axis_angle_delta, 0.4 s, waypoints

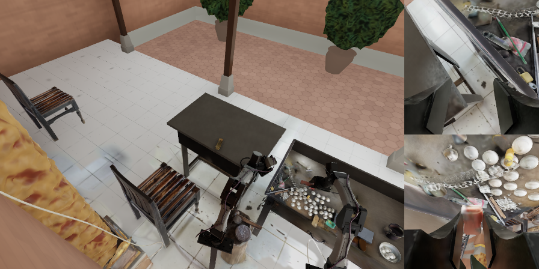R 487 -203 125, 29 13 -95, -96 1 -29, 26. L 509 96 156, 59 -69 -41, -80 -54 -25, 57. Camera -433 259 1379, 66 21 -72, 30 -95 0

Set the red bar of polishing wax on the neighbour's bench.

right position: 2.8 4.0 -0.3; rotation: 0.12 -0.60 0.79 7.9; gripper: 0.0
left position: -1.6 -6.6 1.5; rotation: 0.07 -0.39 -0.92 11.6; gripper: 5.6
